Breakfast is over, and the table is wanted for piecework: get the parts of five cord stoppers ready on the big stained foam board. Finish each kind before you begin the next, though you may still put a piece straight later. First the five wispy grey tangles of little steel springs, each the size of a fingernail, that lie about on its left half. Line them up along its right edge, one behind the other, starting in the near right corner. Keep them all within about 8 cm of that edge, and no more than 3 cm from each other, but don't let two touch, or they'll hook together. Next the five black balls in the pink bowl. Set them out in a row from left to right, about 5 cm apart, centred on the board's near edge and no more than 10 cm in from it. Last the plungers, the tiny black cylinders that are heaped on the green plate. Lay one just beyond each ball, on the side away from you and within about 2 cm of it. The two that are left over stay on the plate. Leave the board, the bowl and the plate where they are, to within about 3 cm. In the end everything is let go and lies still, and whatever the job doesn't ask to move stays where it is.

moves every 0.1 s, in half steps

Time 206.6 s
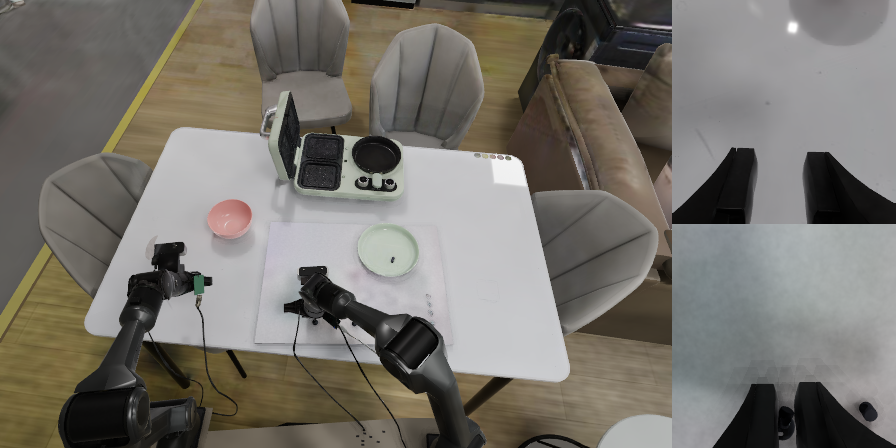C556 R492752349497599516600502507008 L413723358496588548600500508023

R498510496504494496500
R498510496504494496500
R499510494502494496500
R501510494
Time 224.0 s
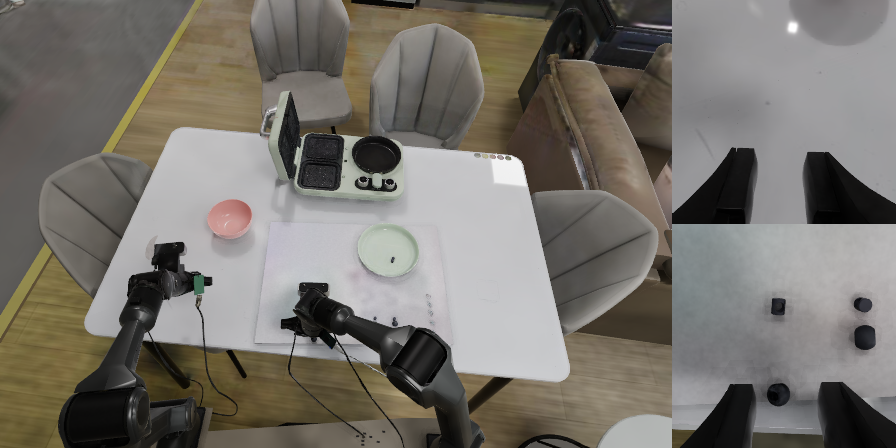C556 R492748334501600510600499497031 L413723358496588548600500508023

R492498477
R495498486
R495496490
R495496492
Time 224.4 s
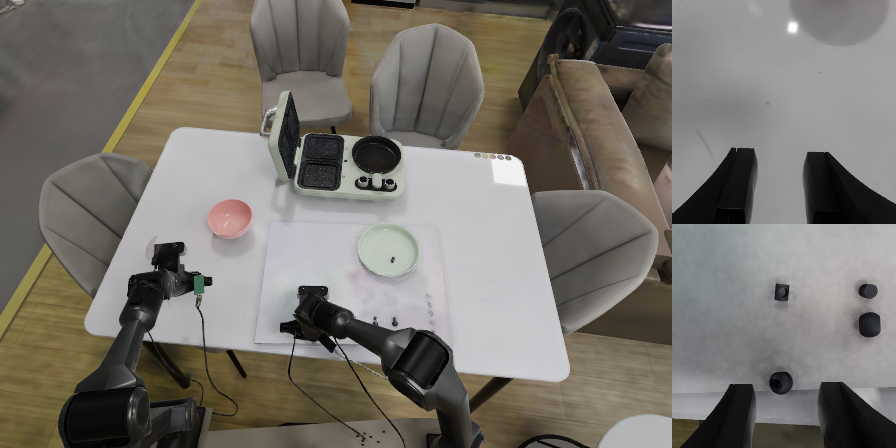C556 R492748333501600510600499497031 L413723358496588548600500508023

R495498492
R497498492
R497498494
R498498496
hold
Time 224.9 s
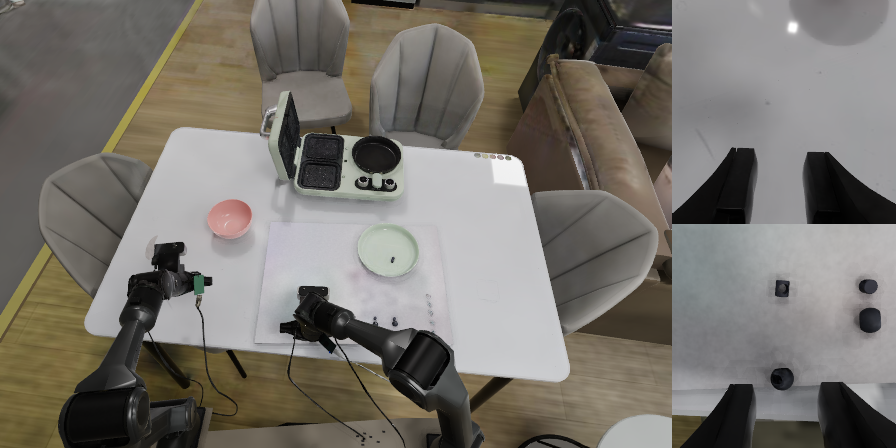C556 R492748332500600509600500496031 L413723358496588548600500508023

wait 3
R498510500500498498500
R496522498
R494530501
R496538500
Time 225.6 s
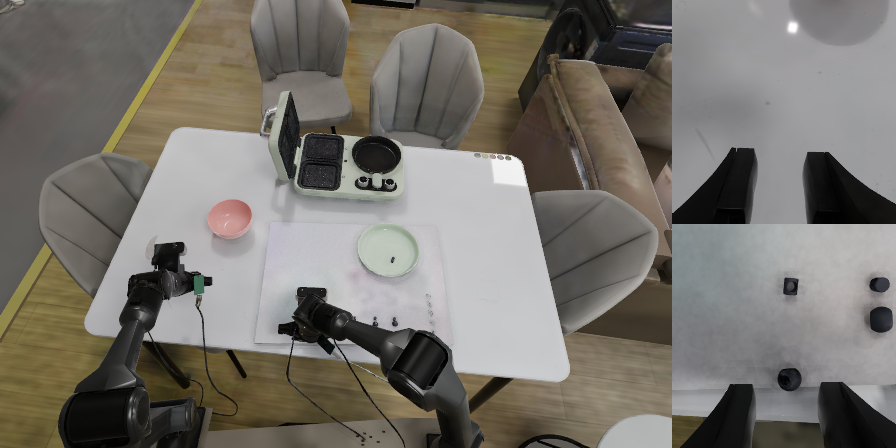C556 R491749332499600510600501497031 L413723358496588548600500508023

R500540502
R502536502
R504526504
R504518504
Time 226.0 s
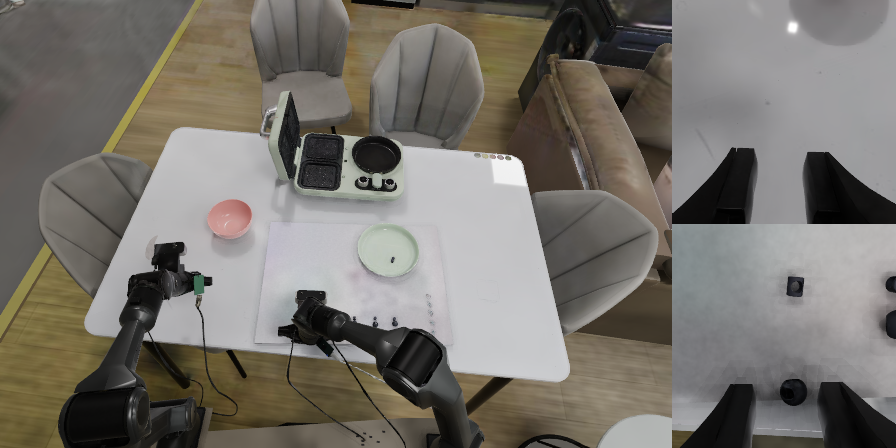C556 R490753332499600509600501497031 L413723358496588548600500508023

R504512504
R504512502
R506512501500498498495
R506512503500498498495
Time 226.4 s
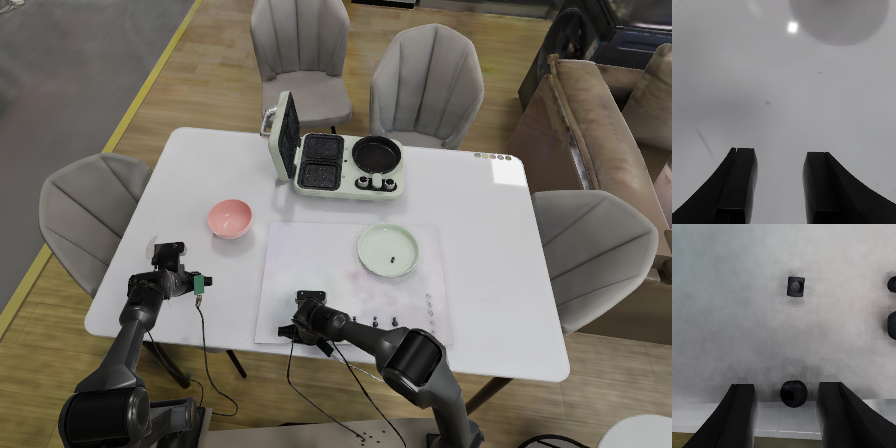C556 R490754332499600509600501497029 L413723358496588548600500508023

R504508502500498498494
R502506502500498498494
R502502502500500498494
R502500502500500500494
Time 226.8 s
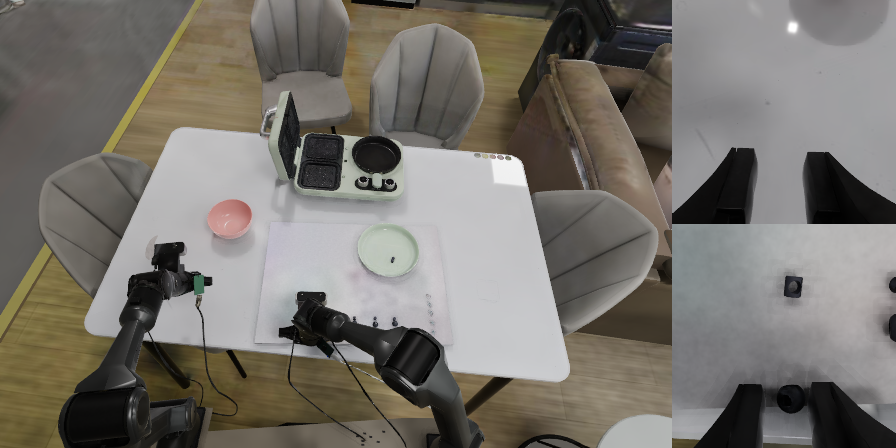C556 R491755332500600509600500497020 L413723358496588548600500508023

R500498502500500500494
R500498500500500500494
R500498500500500500494
R500498500500500500495
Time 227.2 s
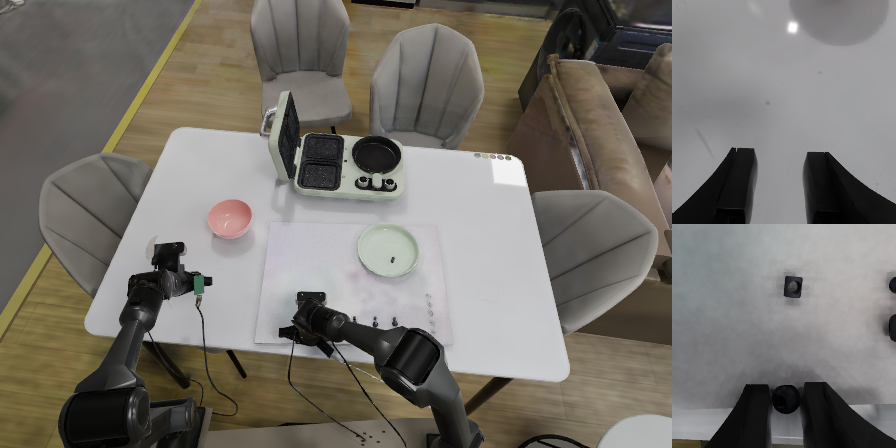C556 R491755332500600509600500497014 L413723358496588548600500508023

R500498500500500500495
R500498500500500500495
R500498500500500500495
R500498500500500500507
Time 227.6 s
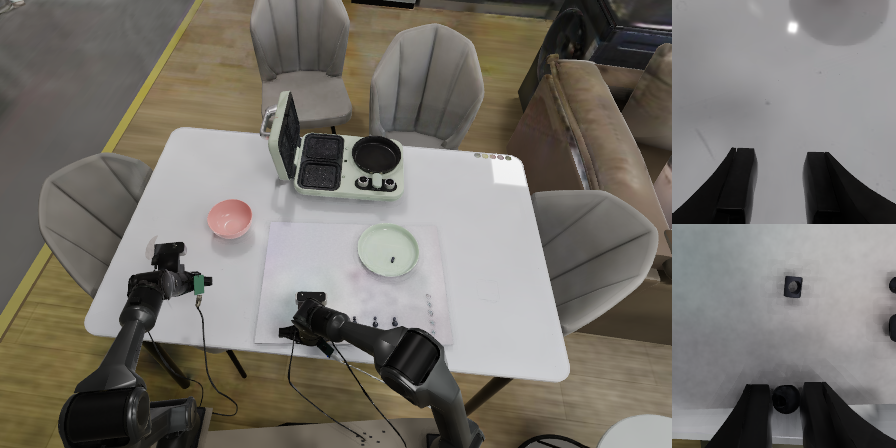C556 R491755332500600509600500497013 L413723358496588548600500508023

hold
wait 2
R500486502
R500476502
R501464516
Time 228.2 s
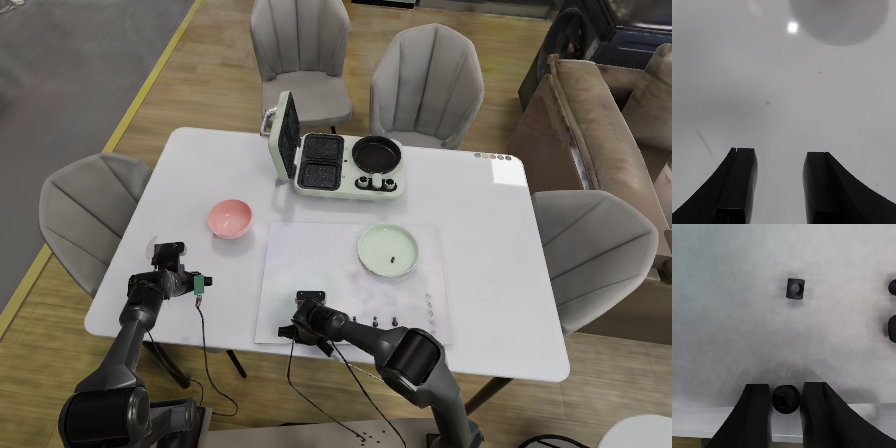C556 R490753333500600509600500498014 L413723358496588548600500508023

R505456532
R508472543
R508490547
R507516535
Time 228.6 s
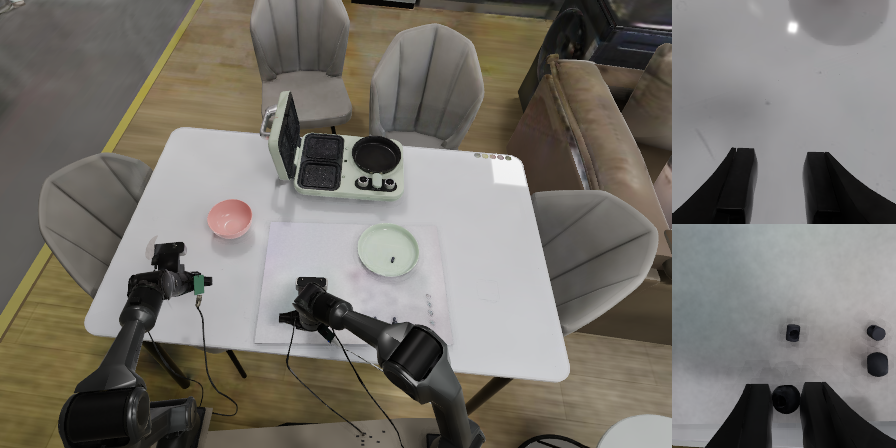C556 R491749339499599511600501498014 L413723358496588548600500508023

R506534522
R503534508
R498528502
R494516503
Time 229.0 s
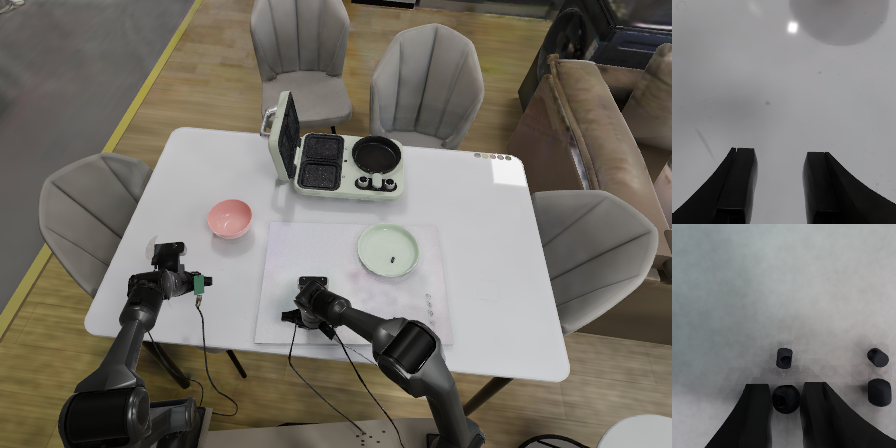C556 R492753342501600509600499498014 L413723358496588548600500508023

R496508500
R498506498
R498504498
R498504498
R498504498
R500504498
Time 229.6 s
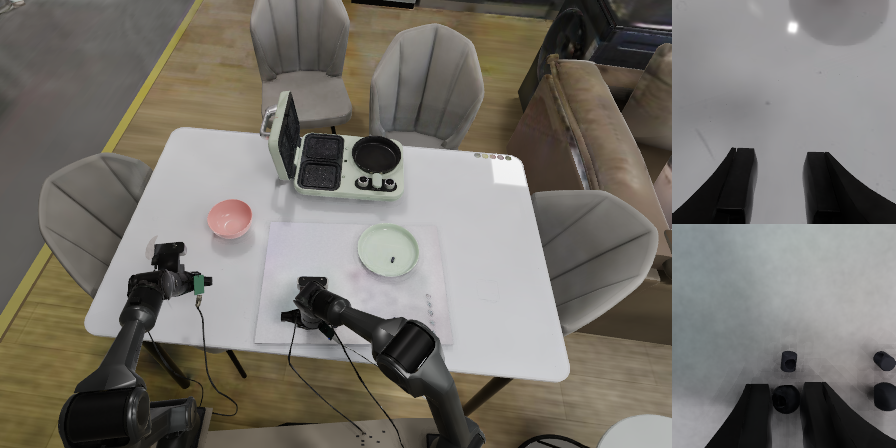C556 R491754342500600509600500498014 L413723358496588548600500508023

R500504498
hold
hold
R502500500502500500514
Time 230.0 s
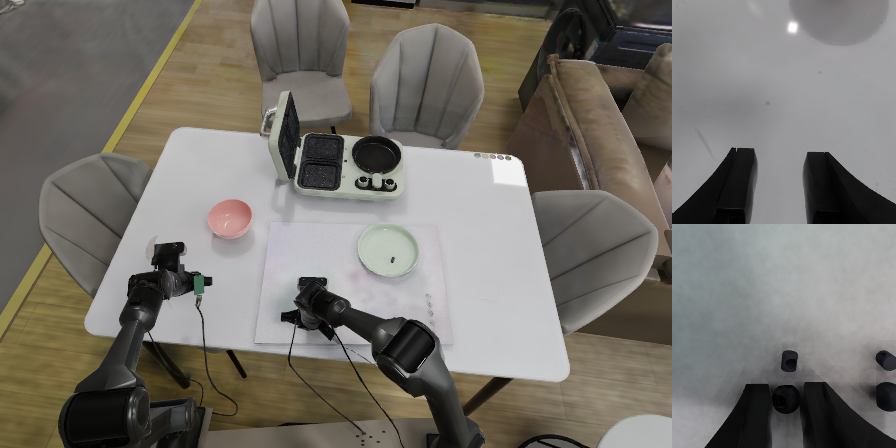C556 R491754342500600509600500497016 L413723358496588548600500508023

R502500500502500500510
R500500500502500500505
R498496502
hold
hold
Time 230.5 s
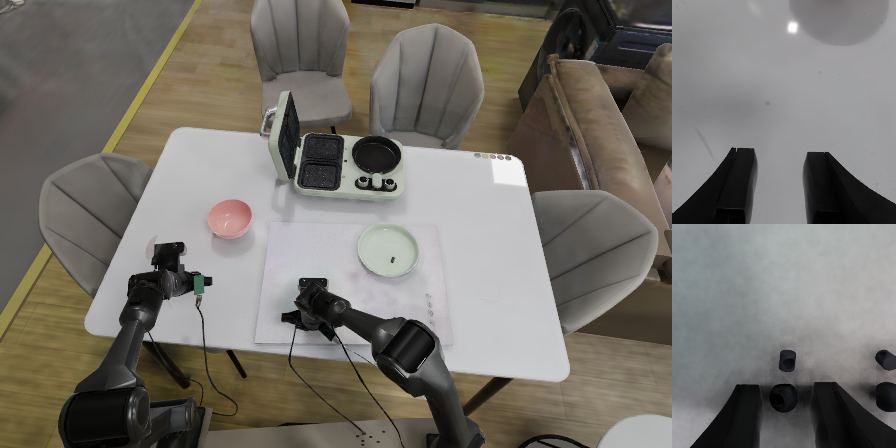C556 R492755341500600509600500497024 L413723358496588548600500508023

hold
hold
hold
hold
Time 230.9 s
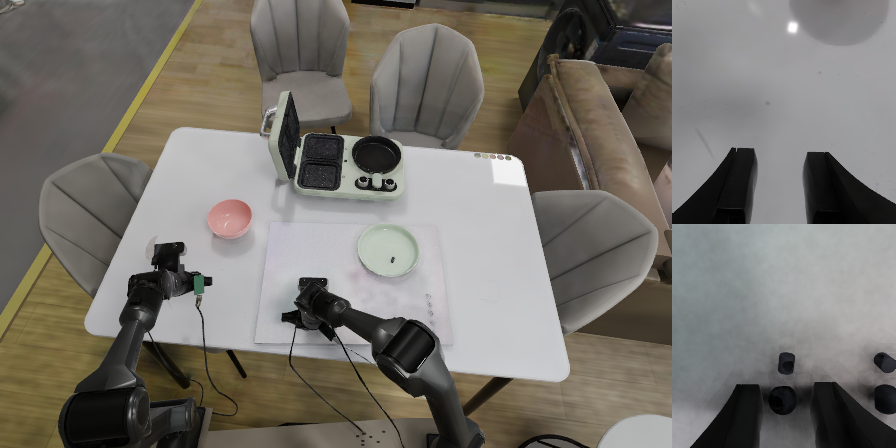C556 R492755342501600510600500497024 L413723358496588548600500508023

hold
R500490500
R500480500
R500462500
R502448500
R512424497
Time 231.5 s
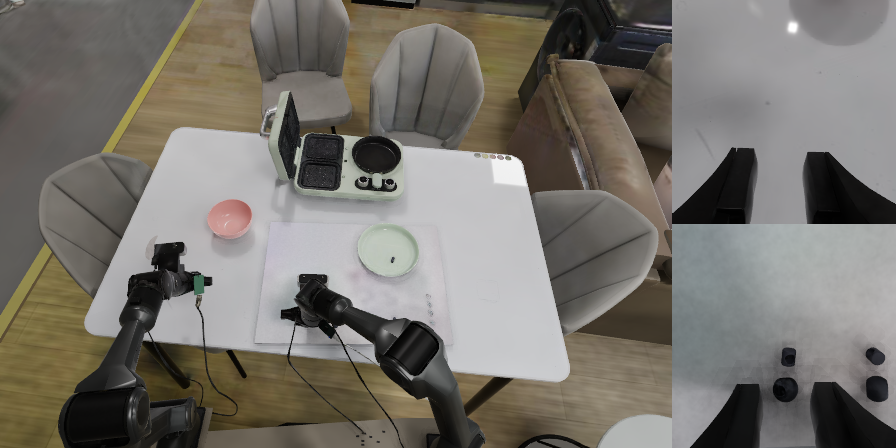C556 R491749342500599511600501497024 L413723358496588548600500508023

R522408496
R546412496500500498500
R570426498502502498500
R610452500506506497500
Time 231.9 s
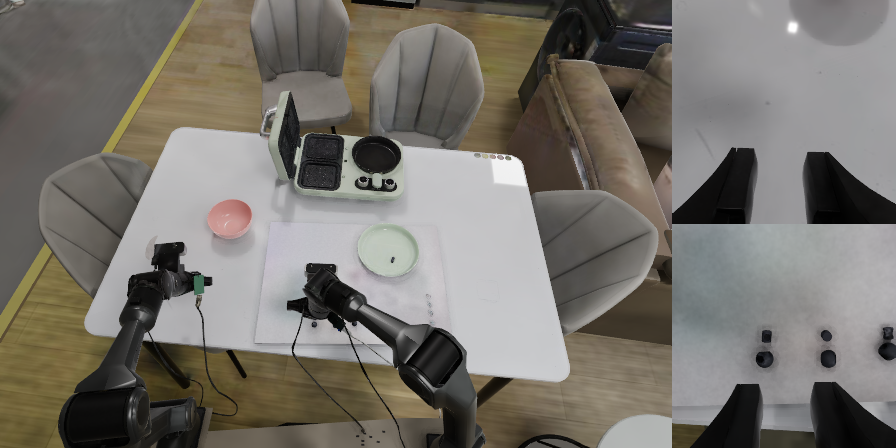C556 R498735342499599513600502496024 L413723358496588548600500508023

R641474499510508495500
R663484503515508493500
R666484511522508494500
R668484513526508494500
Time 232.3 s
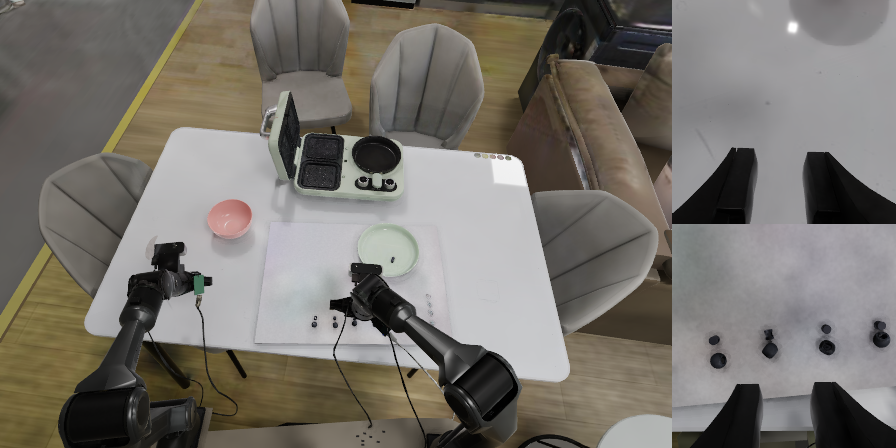C556 R525730342502598522599500490024 L413723358496588548600500508023

R670484515526508494500
R670486515526508494500
R668486515526508494500
R662488513523506492500
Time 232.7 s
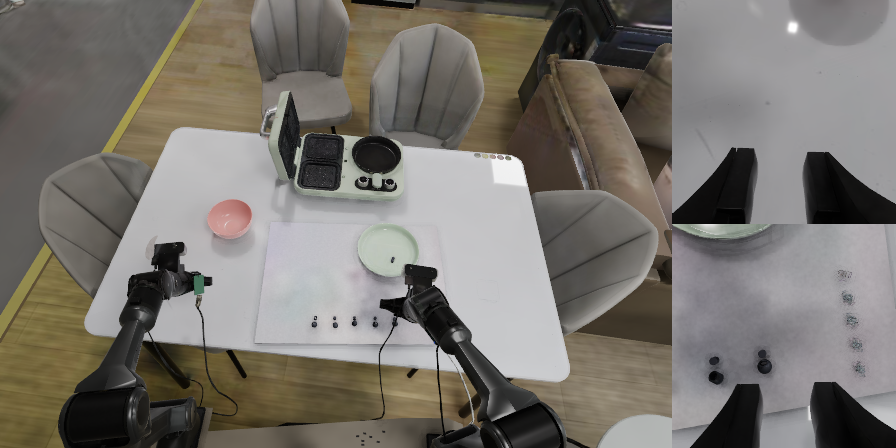C556 R553726342507593536598500482024 L413723358496588548600500508023

R656488514521504492500
R634490516518502494500
R618492517514502497500
R592496518510500499500
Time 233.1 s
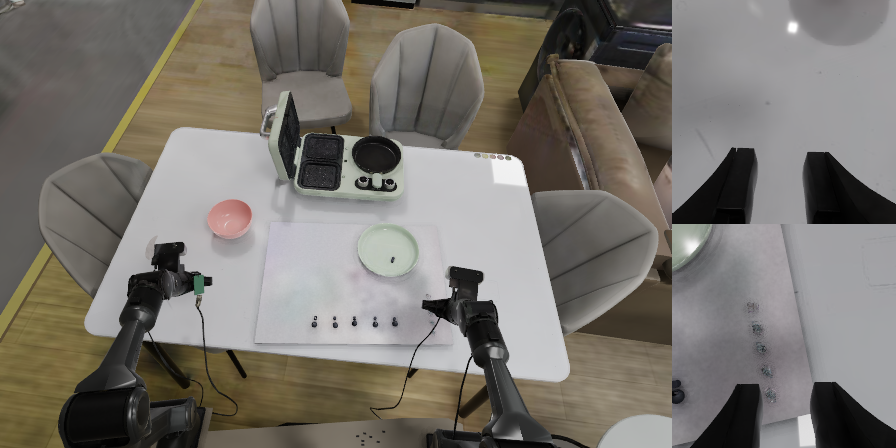C556 R576723342511589543598499479024 L413723358496588548600500508023

R576498517508500501500
R554500517506498501500
R538502519506500501500
R520502522
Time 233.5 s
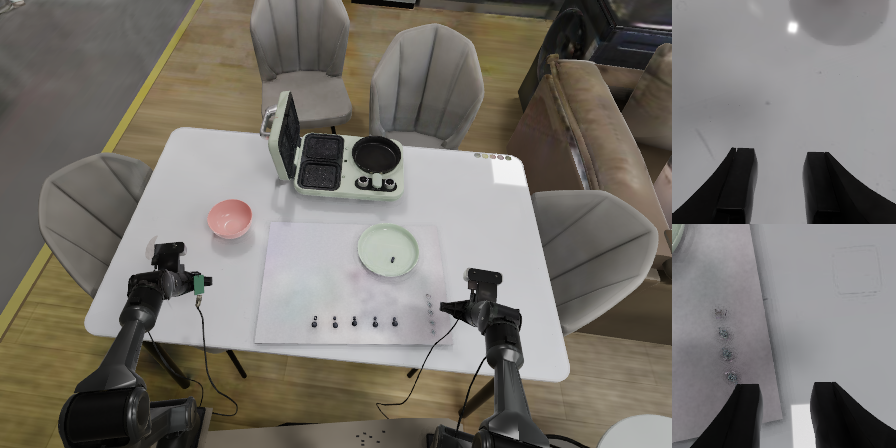C556 R584722342511589545598498481024 L413723358496588548600500508023

R512504523506502501500
R508504523
R506504524
R506506522
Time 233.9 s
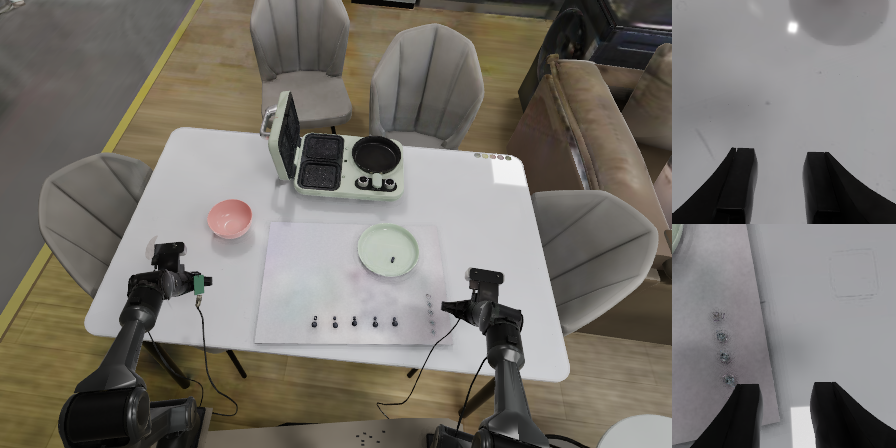C556 R584722342511588546598498480024 L413723358496588548600500508023

R506506522
R506506518
R503504512
R501502506
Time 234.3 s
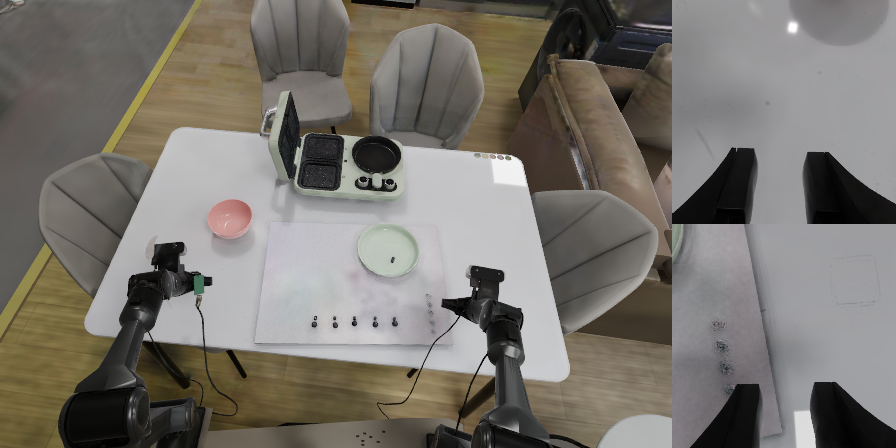C556 R585723344510588547598499479024 L413723358496588548600500508023

hold
hold
hold
hold
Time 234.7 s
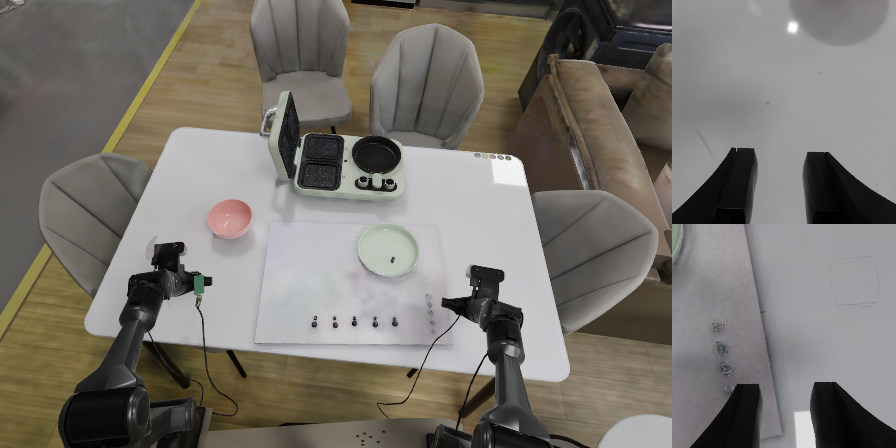C556 R585723345510588547598499479024 L413723358496588548600500508023

hold
hold
hold
hold
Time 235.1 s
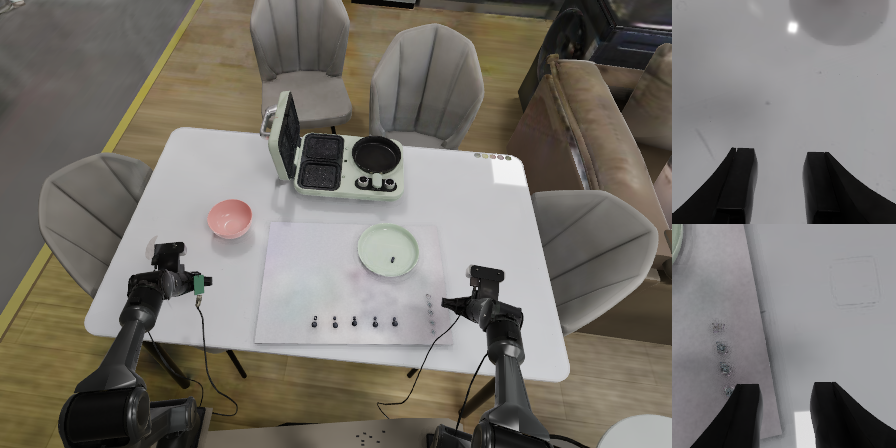C556 R585723345510588547598499479024 L413723358496588548600500508023

hold
hold
hold
hold
